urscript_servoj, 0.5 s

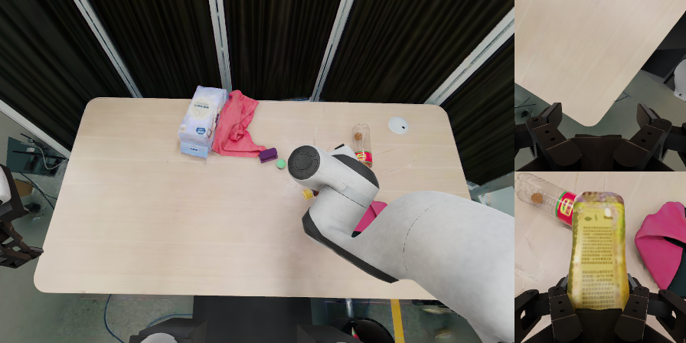R joints -5 7 15 -140 -55 142 75, 500 -230 130, 22 -45 -87, -90 -44 0, 54. L joints 19 -41 12 -147 8 106 35, 280 440 354, 0 0 -100, -81 -59 0, 85. Camera 206 2 902, 38 1 -93, 5 -100 1
servoj([-0.0854, 0.1282, 0.2625, -2.4401, -0.9632, 2.4798, 1.3092]) # right
rq_move(94) # right
servoj([0.3382, -0.7192, 0.2090, -2.5619, 0.1469, 1.8481, 0.6053]) # left
rq_move(0) # left

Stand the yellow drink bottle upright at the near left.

servoj([-0.0903, 0.1233, 0.2662, -2.4397, -0.9617, 2.4753, 1.3032]) # right
rq_move(213) # right
